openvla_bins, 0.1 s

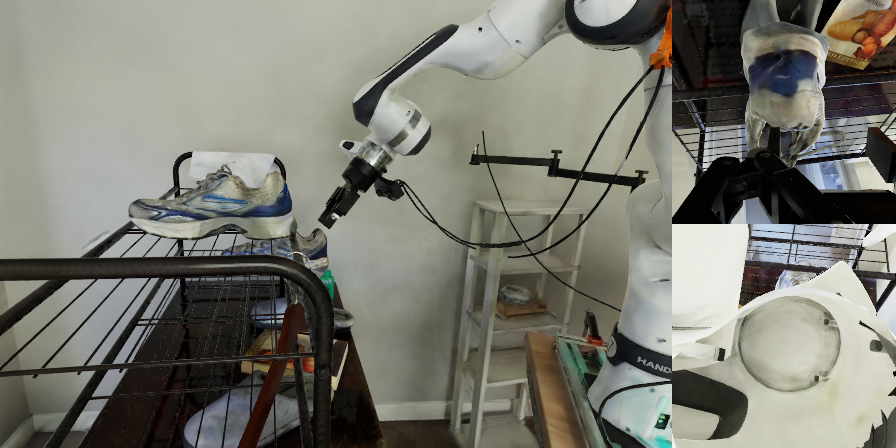R -27 -3 900, -60 80 -1, 21 14 -97, 66. Camera 512, 5 -96 -27

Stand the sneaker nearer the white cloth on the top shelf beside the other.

125 128 126 127 129 127 110
